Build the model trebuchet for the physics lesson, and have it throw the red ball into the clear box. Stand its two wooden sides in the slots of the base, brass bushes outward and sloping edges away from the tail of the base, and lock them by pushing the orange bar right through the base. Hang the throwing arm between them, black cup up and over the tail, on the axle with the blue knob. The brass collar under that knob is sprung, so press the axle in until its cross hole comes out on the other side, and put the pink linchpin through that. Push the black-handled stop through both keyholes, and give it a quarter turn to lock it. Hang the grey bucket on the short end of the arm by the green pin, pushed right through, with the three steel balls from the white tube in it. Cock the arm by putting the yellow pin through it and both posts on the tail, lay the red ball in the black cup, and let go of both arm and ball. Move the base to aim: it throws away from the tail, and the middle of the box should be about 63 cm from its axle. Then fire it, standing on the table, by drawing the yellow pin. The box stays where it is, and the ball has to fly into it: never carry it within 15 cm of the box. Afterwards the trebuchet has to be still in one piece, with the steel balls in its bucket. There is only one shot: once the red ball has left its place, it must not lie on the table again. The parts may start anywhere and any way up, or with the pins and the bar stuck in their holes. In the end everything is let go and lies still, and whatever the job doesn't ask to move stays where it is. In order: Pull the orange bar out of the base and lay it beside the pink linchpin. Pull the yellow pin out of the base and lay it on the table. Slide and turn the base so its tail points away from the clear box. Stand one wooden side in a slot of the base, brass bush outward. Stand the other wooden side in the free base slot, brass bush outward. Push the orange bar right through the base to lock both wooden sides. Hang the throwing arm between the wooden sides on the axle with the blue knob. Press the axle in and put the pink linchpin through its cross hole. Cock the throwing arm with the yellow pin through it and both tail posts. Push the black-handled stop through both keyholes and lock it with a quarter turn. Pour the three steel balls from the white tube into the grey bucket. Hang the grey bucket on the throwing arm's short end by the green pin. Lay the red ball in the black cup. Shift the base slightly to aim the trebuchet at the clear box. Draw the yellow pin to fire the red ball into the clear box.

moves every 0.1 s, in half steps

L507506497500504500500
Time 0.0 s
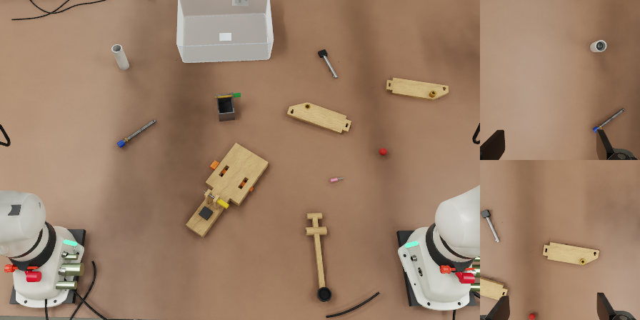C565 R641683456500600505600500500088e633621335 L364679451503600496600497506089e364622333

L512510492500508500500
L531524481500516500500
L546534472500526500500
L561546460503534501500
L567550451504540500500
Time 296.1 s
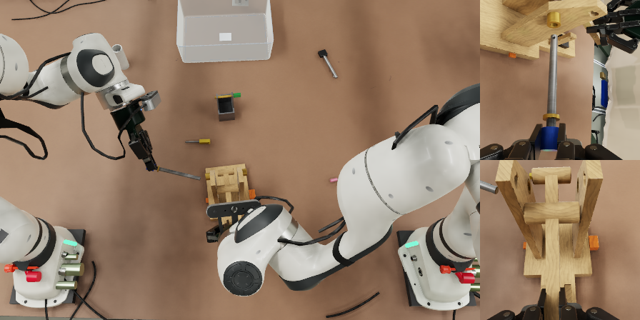C565 R494758324493584554599501512015e591627310 L441745357534562430507424436020e374621328

R502504499
hold
hold
R498502496
R496502497
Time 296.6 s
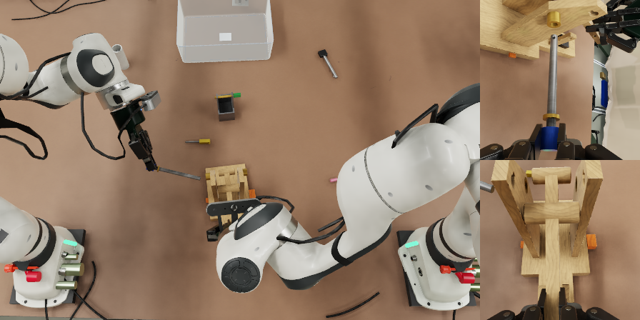C565 R494758324494584553599500512015e591627310 L441745357534562430507424436020e374621328

R496502497
hold
hold
hold
hold
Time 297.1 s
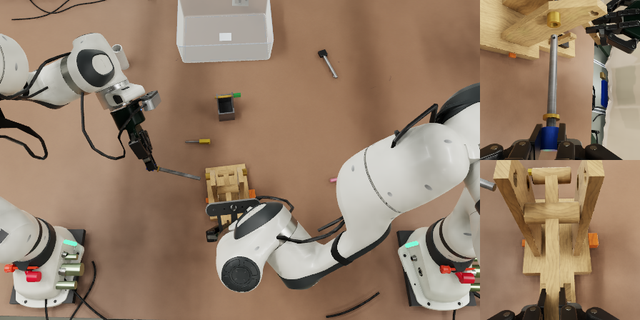C565 R494758324494585553599500512015e591627310 L441745357534562430507424436020e374621328

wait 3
R500502513503500501490
R499502525505500502490
R498502534
R495502540
R495500531
R494500529
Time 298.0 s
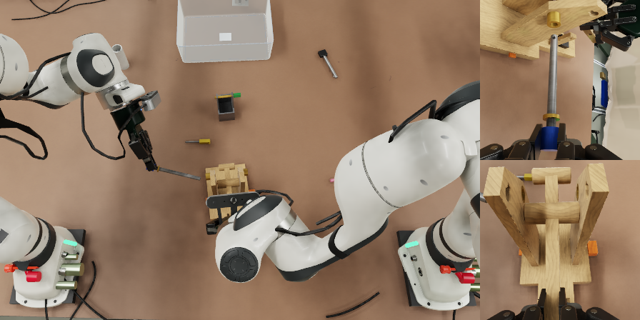C565 R494759328494585553599500510015e591628311 L441745357534562430507424436020e374621328

R494498525
R494498525
R494498525
R494498525
R495498522
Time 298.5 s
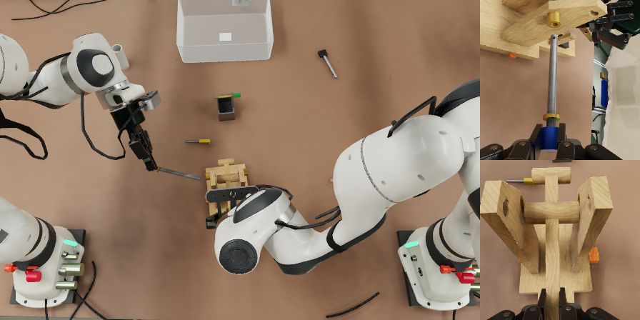C565 R493759332494585553599500510015e591628312 L441745357534562430507424436020e374621328

R495498518
R494498516
R495498513
R495498513
R496498511
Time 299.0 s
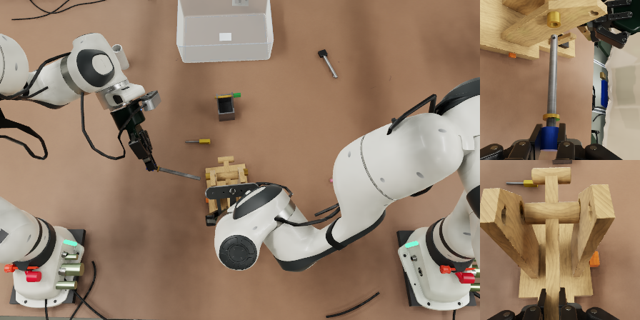C565 R493759333494585553599500510015e591628312 L441745357534562430507424436020e374621328

R495498509
R496498506
R496498506
R496498506
R497498504
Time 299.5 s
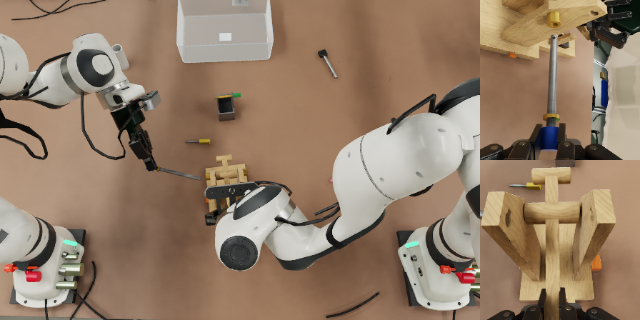C565 R493759334493584554599500513015e591628312 L441745357534562430507424436020e374621328

hold
hold
hold
hold
L503500501499498498490
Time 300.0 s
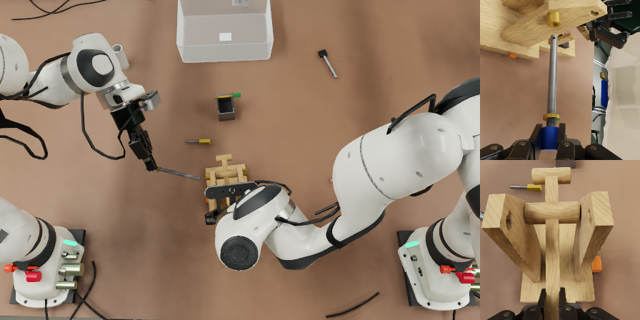C565 R492759335493584554599501512015e591628312 L441745357534562430507424436020e374621328

L507500501
L512500503
L517500503500496496490
L514500502
L512500501
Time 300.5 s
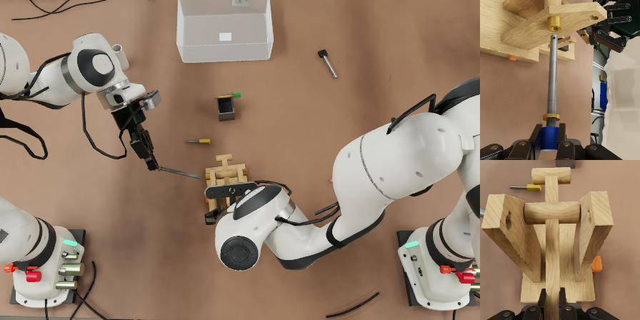C565 R492759335493584554599501512015e591628312 L442744358535562430507423436020e374621328

L509500500
L509502500
L507502501
L507502501
L506502499
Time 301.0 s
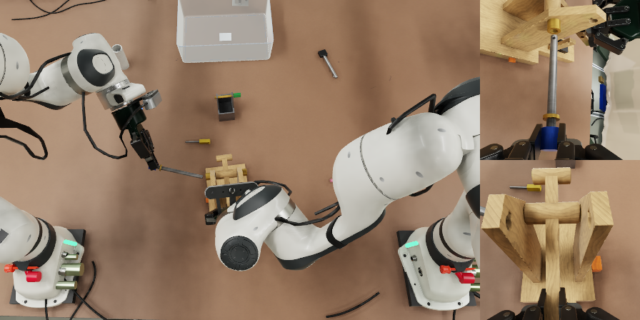C565 R492759335493584554599501512015e591628312 L442744358536561430507423437020e374621328

L504502500
L504504498
L502504499
L500504500
L501504502
hold
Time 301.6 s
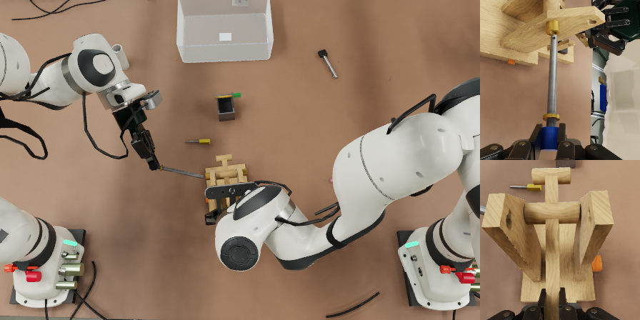C565 R492759335493584554599501512015e591628312 L443744358537561430506423436020e374621328

hold
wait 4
L502500499
L506500499
L506500499
L509500500
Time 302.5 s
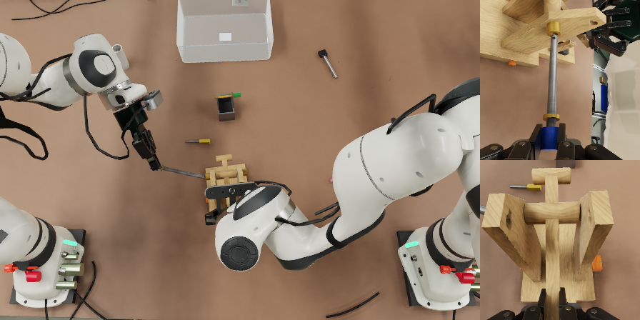C565 R492759335493584554599501512015e591628312 L444745358537562430506424436020e374621328

L509500500
L510500502
L508500503
L506500504
L506498504
L504498505
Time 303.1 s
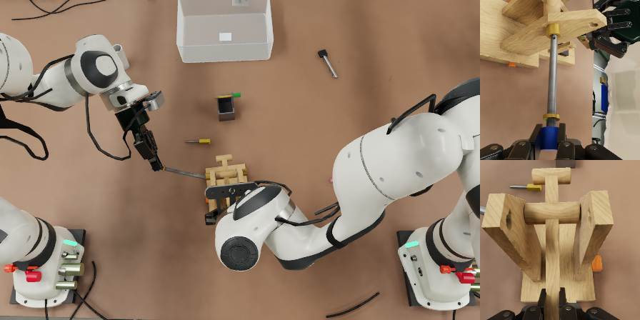C565 R492759335493584554599501512015e591628312 L445745357537562430506424436020e375621328

L504498505
L504498503
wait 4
L502498504
L503498507
L503494505
L504490503
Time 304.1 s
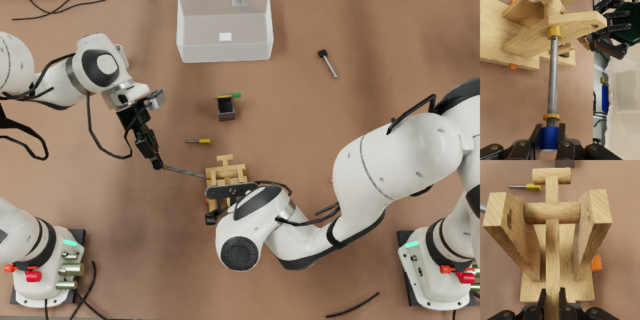C565 R493759335493584554599501512015e591628312 L445745358537562430506424435020e375621329

L502490504
L502492504
L501498502497496499490
L499502498498494496490
L498510486499486489490
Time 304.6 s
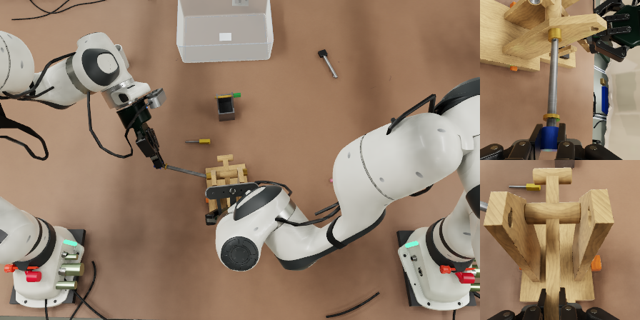C565 R493759335493584554599501512015e591628312 L446744359538561431506424436020e375621329

L498516477499480485490
L496524469502472477490
L498528463508468474490
L499522470509476481490
L502518471509478482490
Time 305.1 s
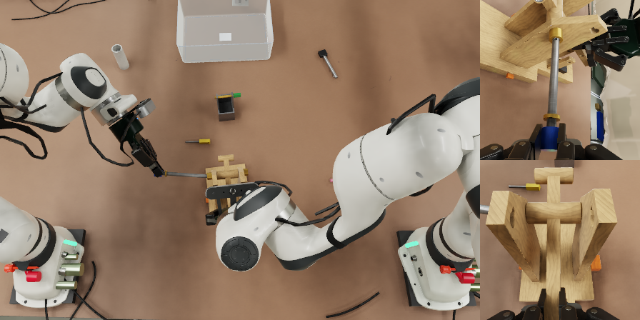C565 R493759335493584554599501512015e591628312 L446749354554554436506421439020e373621328

L503514474510480484490
L503512479510482484490
L503510479509482487490
L502508481510484489490
L500508482510486489490
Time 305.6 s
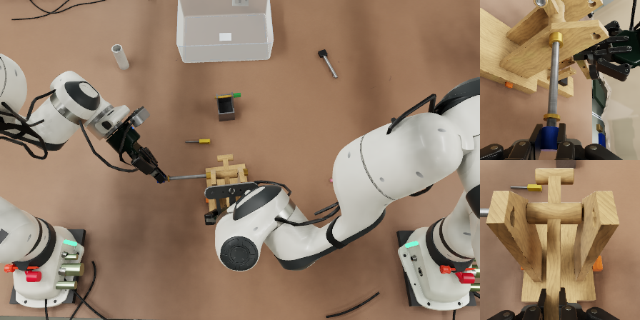C565 R492758335492584554599501512015e591628312 L448751351565550442507421439020e373621327

L496508482511490490490
R507504501 L493504486509494496490
R507504501 L492500488508500498490
R507504501 L494498492507502501490
R507504501 L495496494508504503490
R507504501 L495496494508504503490
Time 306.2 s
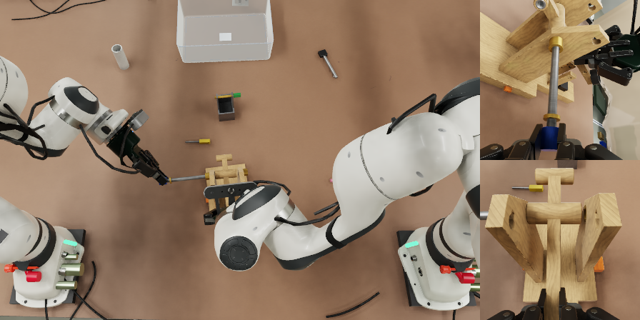C565 R492758335492584554599501512015e591628312 L449752350567549445507421438020e373621326

R507504501 L493496494508504503490
R507504501 L493498494508502503490
R507504501 L490498494505502502490
R504502500 L490498494
L489498490
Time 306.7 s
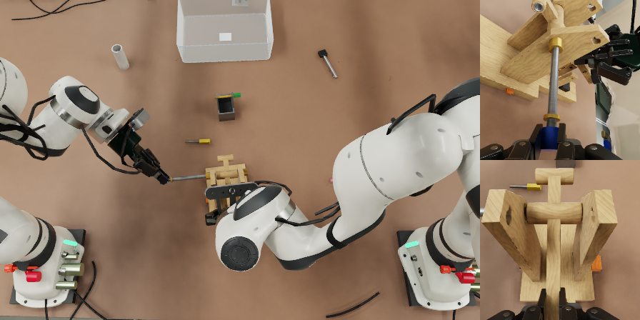C565 R493759334493584554599500512015e591628312 L449752351567551445507423436020e372620325

L489498490
L491498491
L493498494
L496500495
hold
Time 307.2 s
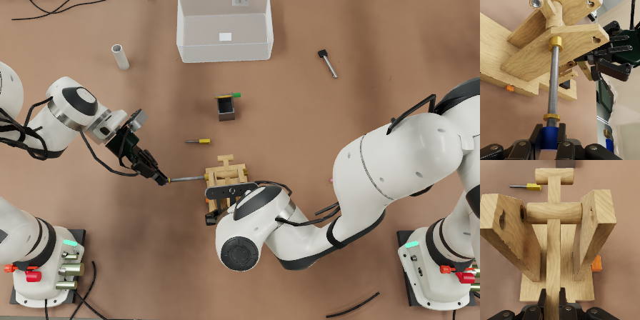C565 R493759334493584554599500512015e591628312 L448752350566552446507424435020e371620324

hold
hold
R500496500
R500494500
R500494500
R500494500
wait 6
R503502501 L507500501
L512500501499498498490
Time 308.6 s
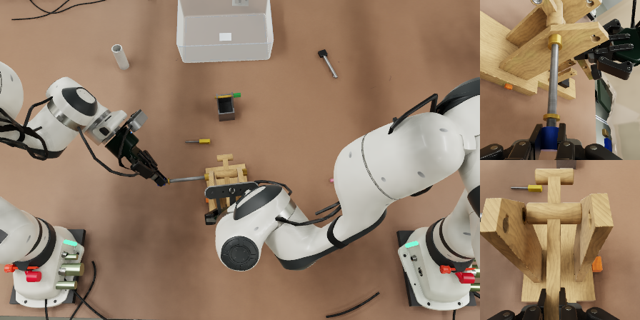C565 R492758335492583555599501512015e591628312 L448752349566551445507423436020e371620324

L514500502
L517500503
L520500506
L523500507
L527498505
L529498506502496499490
L531498505502494499490
L532500507501494497490
R500500500 L531502510503494496490
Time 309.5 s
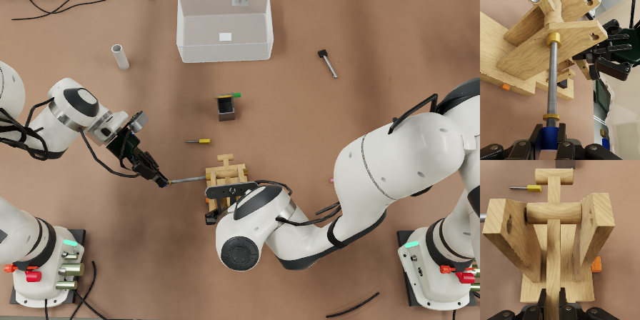C565 R493758335493583555599501512015e591628312 L449752349566551445507422437020e372620324

R500498500 L529504511504496494490
R499498498 L528504513504500494490
R500498496 L527504516505502496490
R500500496 L526502519505504497490
R499502494 L524498518504504500490
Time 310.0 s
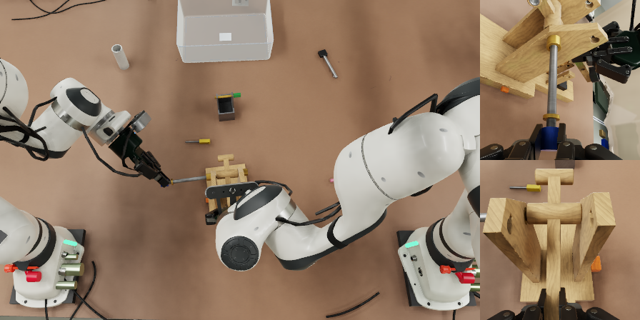C565 R493758335493584554599501512015e591628312 L450752349566550444506422437020e373620325

R499502498 L522500514504500500490
R500500500 L519500509504496498490
L519500509504496498490
L519500509504496498490
L519500509504496498490
L518500509504496498490
L518500509504496498490
L518500509504496498490
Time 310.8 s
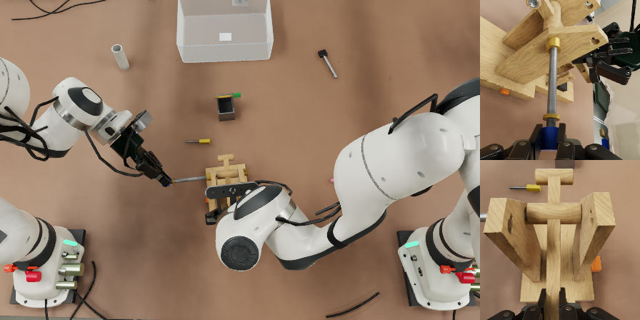C565 R493758335493584555599501512015e591628312 L451752349566550444506422437020e373620325

L515500508
L511500508
L511500508
L511500508
L511500508
L511500508
L511500508
L511500508
L511500508
L511500508
L511500508
L502494510504502503490
L496490511504508509490
L496490511504506509490
L495490509502506508490
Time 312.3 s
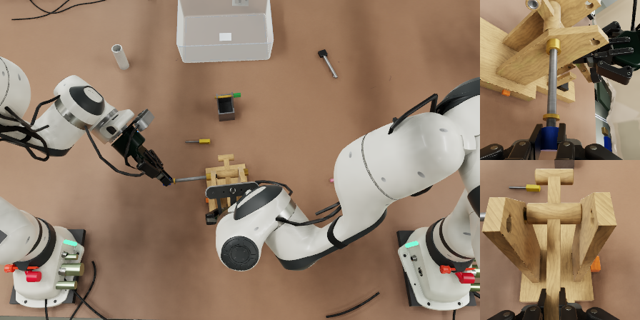C565 R493758335493584555599501512015e591628312 L451752350565552444506423436020e373620325

L496492506501504506490
L496492506501502506490
L500496504502502504490
L506498504502500499490
R497498499 L508498507502504499490
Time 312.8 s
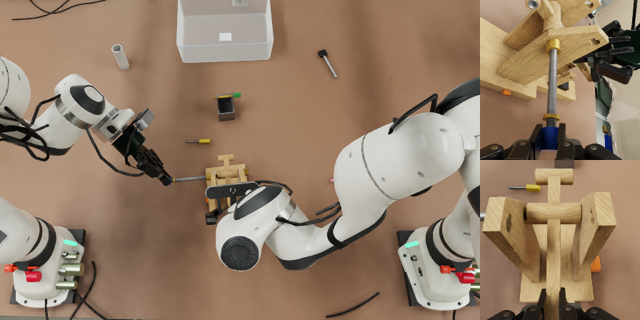C565 R493758335493584555599501512015e591628312 L451752350564552444506424436020e373620325

R498498496 L508498512500506500490
R497500495 L510494513502508504490
R498502492 L510492513499508507490
R497504495 L512488507498504510490
R498508496 L513486505497500512490
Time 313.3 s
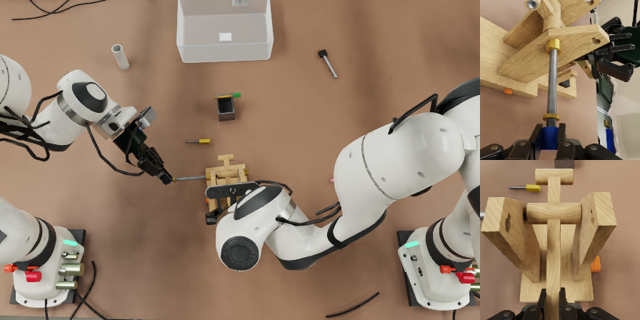C565 R493758335493584555599501512015e591628312 L451751351561554442506424435020e373620325

R498508501 L513488499497492508490
R498506505 L514490496498488505490
R496502506 L515496495500486500490
R497498508 L515500495501486493490
R496494506 L516504501501490488490
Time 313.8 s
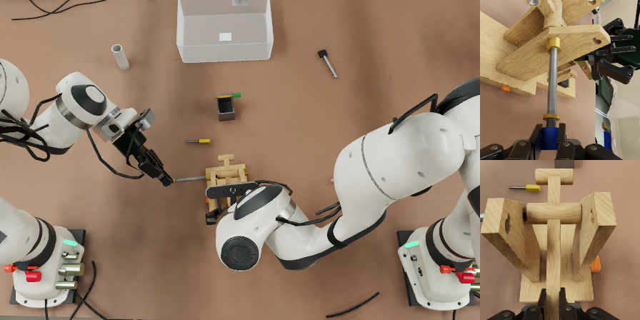C565 R493758335493584555599501512015e591628312 L451751349562554443509423436020e373620324

R497490504 L515508508504498485490
R498492496 L515504517503506488490
R498492492 L513502523502512490490
R499498489 L514494524499512498490
R499504487 L514486524497512504490
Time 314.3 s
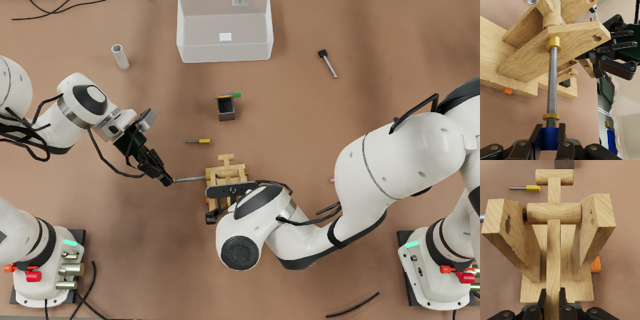C565 R493758335493584555599501512015e591627312 L451752350562554443505425434020e374620325

R500504487 L515484522495508504490
R498504492 L516486510495498503490
R499504498 L517488503496490500490
R497502499 L517490499495488498490
L517490499495488498490
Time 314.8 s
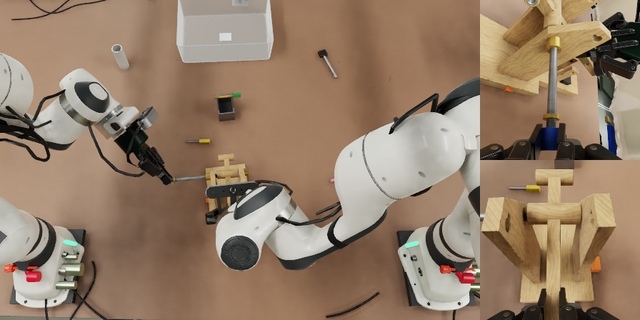C565 R493758335493584555599501512015e591627312 L451752350560555442505425434020e374621326

L516490501496490497490
L517488503497492499490
L516488506497492499490
L516488506497492499490
L516488506497492499490
L516488506497492499490
L516488506497492499490
L516488506497492499490
L516488506497492499490
L516488506499492498490
L516488506499492498490
L516488506499492498490
R497504499 L506488504496496502490
R499504498 L496486502496500506490
R499504498 L496486502496500506490
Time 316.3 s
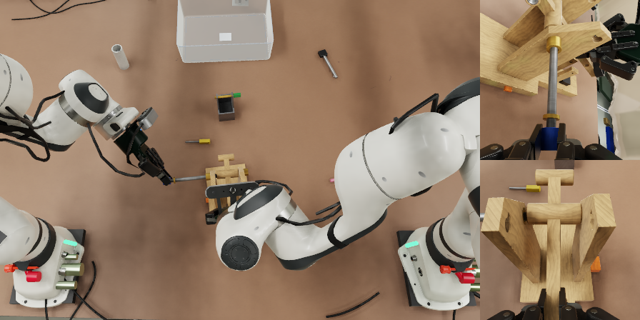C565 R493758335493584554599501512015e591627312 L451752350560555442506424435020e374621325

R499504498 L496488502496500506490
R499504498 L496490502
R497504499 L496490502
R497504499 L501490506499504503490
R497504499 L504490509499506503490
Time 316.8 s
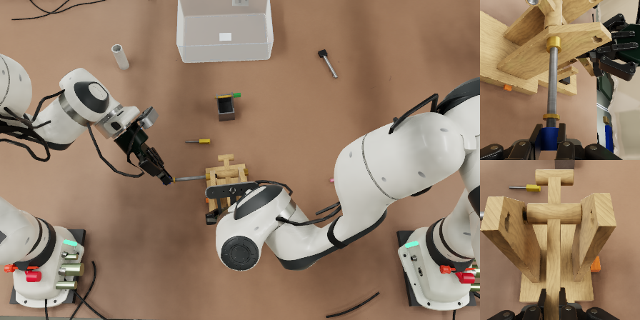C565 R493758335493584554599500512015e591628312 L451751350559556441508424435020e373620325

R497504499 L506488508498504505490
R497504499 L508486503496500506490
R496506502 L511488499495496504490
R497506504 L513490494497490504490
R496500506 L514494493499490498490
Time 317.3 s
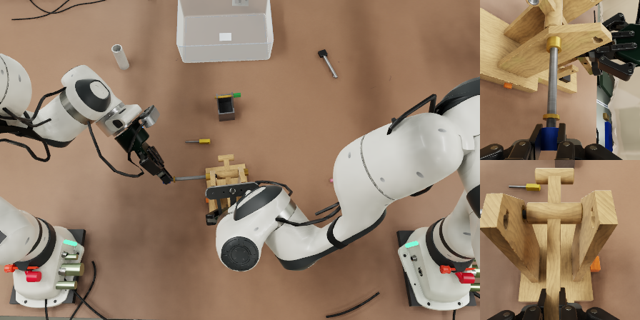C565 R493759335493583555599500513015e591628312 L451751350557557441509424436020e373620324

R496496506 L514498493499488494490
R495492504 L514504498501492488490
R496488502 L514508502501498484490
R496488497 L512506512502504486490
R498488492 L512502516501510488490
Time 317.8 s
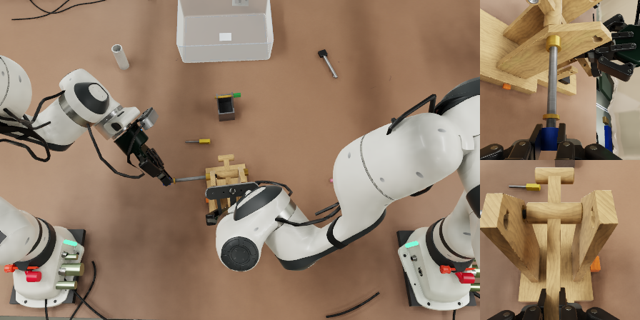C565 R493759335493583555599500513015e591628312 L451752350559556441508424436020e373620325

R498494490 L513494518500512496490
R499498487 L511488519497512504490
R498504492 L513482514495506509490
R497508495 L515478504494498511490
R496506502 L516482497495488509490
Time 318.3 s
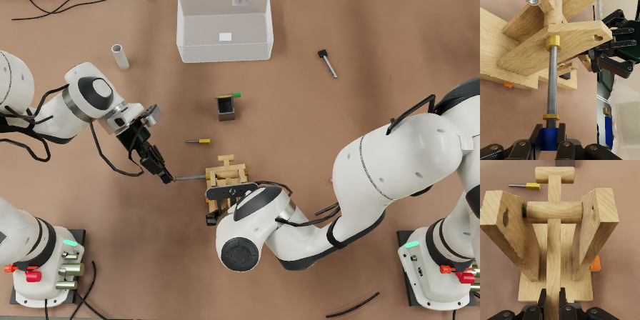C565 R493760334493583555599500513015e591628312 L451751351554558439508424435020e374621325

R494504507 L516484492497482504490
R495502509 L516488492499482503490
R495496504 L515494499502488495490
R496492502 L514498507502494490490
R496490500 L514500511503498488490
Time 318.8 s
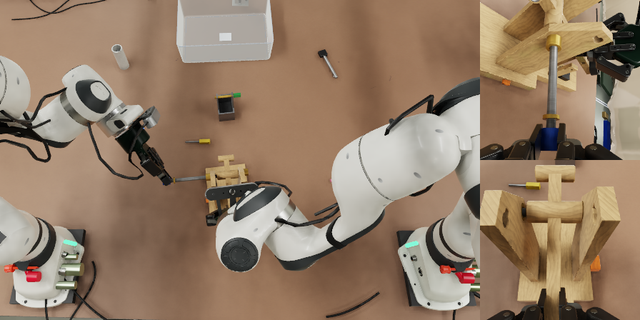C565 R493760335493583555599499513015e590628313 L451750349555558440512424437020e373620323

R496490500 L514500511503500488490
R496490500 L514500511501498488490
R496490500 L516500510501498488490
R496490500 L516498510499498489490
R496490500 L516498510499498489490
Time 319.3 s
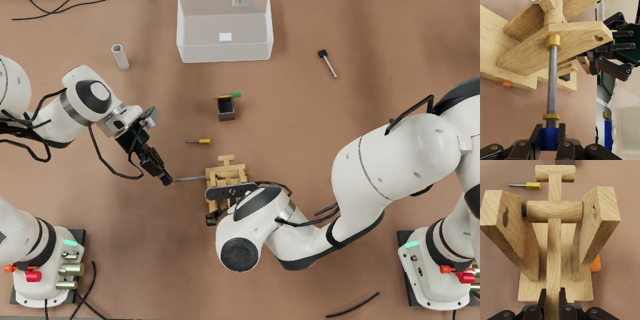C565 R493760335493583555599500513015e590628313 L451751349556558440510424436020e373620323

R497490499 L516498510500498491490
R498492501 L516498510500498491490
R498492501 L516498510500498491490
R500492500 L516498510500498491490
R500492500 L516498510500498491490
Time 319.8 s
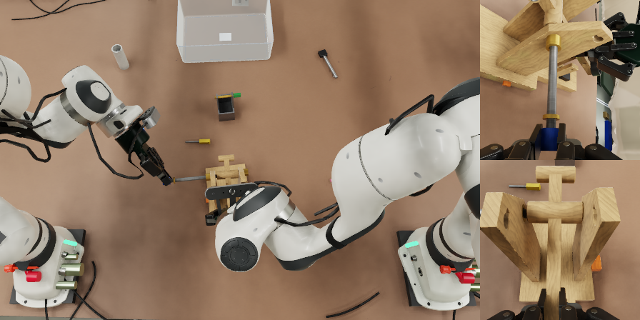C565 R493759334493583555599500512015e590628313 L451751349556558440510424436020e373620324

R500494500 L516498510500498491490
R500494500 L516498510500498491490
L516496510500498491490
L516496510500498491490
L516496510500498491490
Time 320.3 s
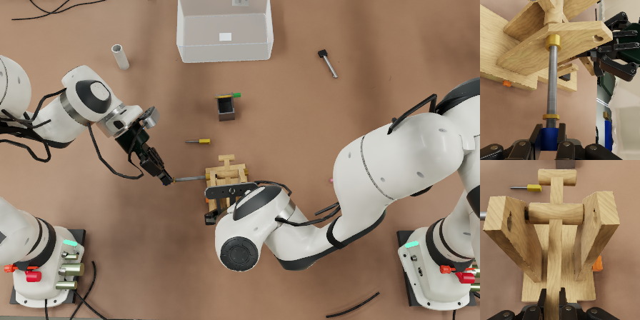C565 R492758334493584555599501512015e591628312 L451751350556558440510424436020e373620324

R503502501 L516496510500498491490
R503502501 L516496510500498491490
R503502501 L516496510500498491490
R503502501 L516496510500498491490
R503502501 L516496510500498491490
R503502501 L516496510500498491490
L506498508499500494490
R503500501 L495500509499504494490
L495500509499504494490
L495500509499504494490
L495500509499504494490
L494500507499504494490
L500498504499500498490
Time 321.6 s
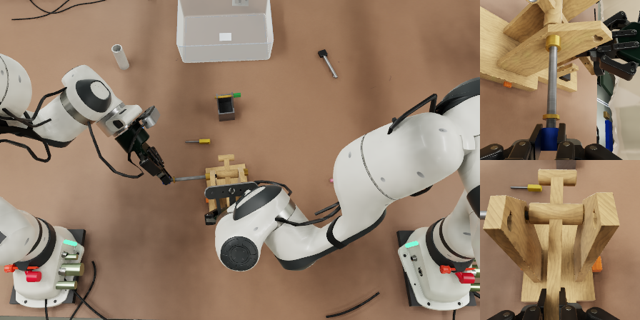C565 R492758335493583555599501512015e591628312 L451751350556557440509424435020e373620324

L505494502498498501490
R503500501 L508498498498496501490
R502500504 L509500496498494496490
R502496504 L511504499499496494490
R502494504 L513506500499498489490
R502494499 L511506506500504491490
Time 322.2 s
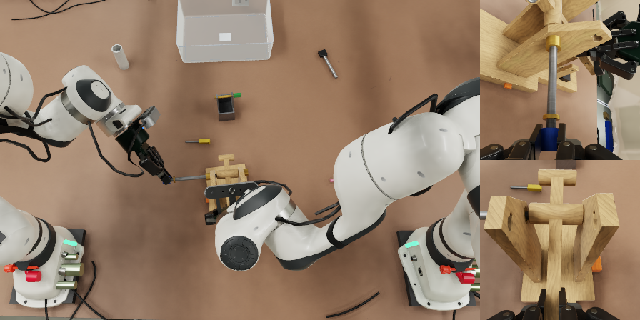C565 R492758335493584554599501512015e591628312 L451751350557556440507424435020e374621325

R502496495 L513504509499508494490
R503500492 L511496510498508501490
R502504490 L511490510497508508490
R502510495 L512486503497502512490
R501514497 L514482498496494515490
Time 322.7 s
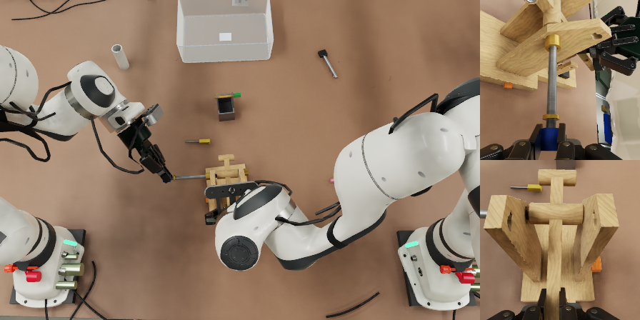C565 R492758334493584554599500513015e591628312 L451751352553556437504424435020e375621328

R501512502 L515484491497486512490
R500512509 L516486486500480509490
R501506511 L517494485501478502490
R500500513 L517502485504476494490
R501496511 L518506491505484487490
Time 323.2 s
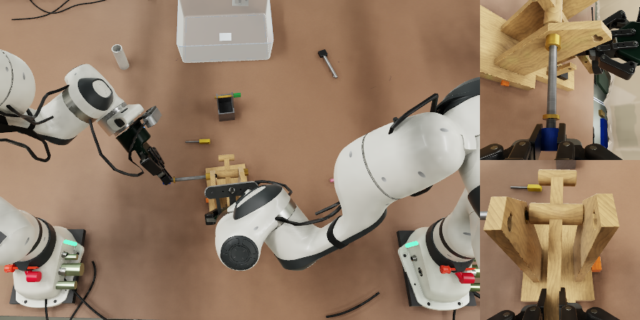C565 R492758335493584554599500513015e591628312 L451751350555556438508422438020e374621326

R501492506 L515510499506492484490
R501490506 L516510506507496486490
R502494504 L515502508504498494490
R501502502 L515492508502500504490
R501506502 L515486508500500509490
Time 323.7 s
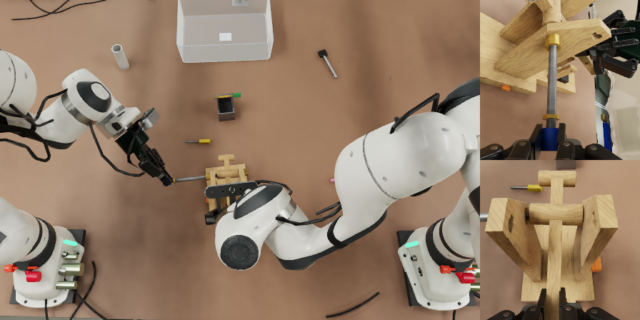C565 R492758334493584554599501513015e592627312 L451752350558554439504424436020e375621327

R501506502 L515486508500500509490
R501506502 L516488506499498507490
R501506502 L515488504499496507490
R501506502 L516490501498496505490
R501506502 L516490501498496505490
